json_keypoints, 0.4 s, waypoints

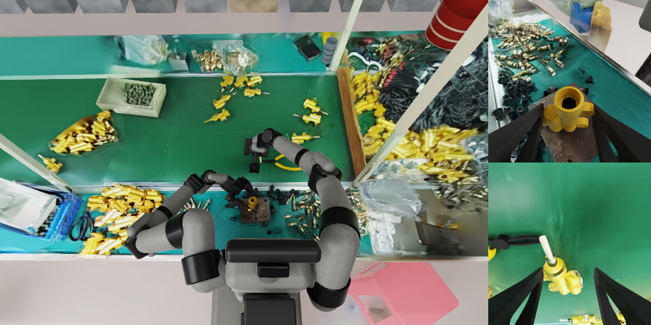R 546 15 36, 29 -1 -96, 10 99 2, 57. L 293 35 87, -46 -79 -40, -86 51 0, 54. Camera -114 44 1196, 46 2 -89, 2 -100 -1
{"right": {"points": [511.0, 16.7, 150.8, 541.7, -23.3, 35.2, 549.4, 53.7, 36.5]}, "left": {"points": [349.0, 130.2, 135.5, 261.5, 54.2, 87.3, 325.1, 16.7, 87.4]}}

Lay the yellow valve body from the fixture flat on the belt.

{"right": {"points": [507.0, 10.5, 179.5, 538.7, -32.8, 65.3, 548.3, 44.5, 65.2]}, "left": {"points": [354.2, 136.1, 151.8, 283.9, 50.6, 102.5, 312.4, 33.6, 102.5]}}
